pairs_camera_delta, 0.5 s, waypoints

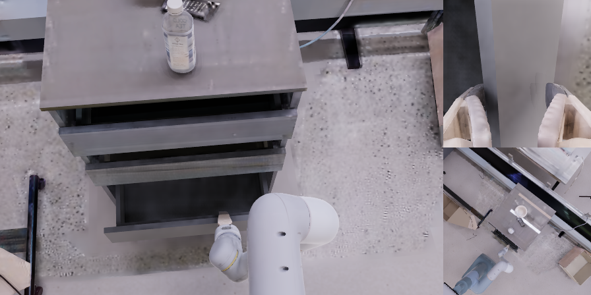R 9 257 1565, -5 -24 97, 8 97 25, 62. Camera 1708, 0 -41 -91

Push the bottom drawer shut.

position x=+3 y=+51 z=-19 rotation rx=-0.8 ry=-0.3 rz=-0.1 grip=-1
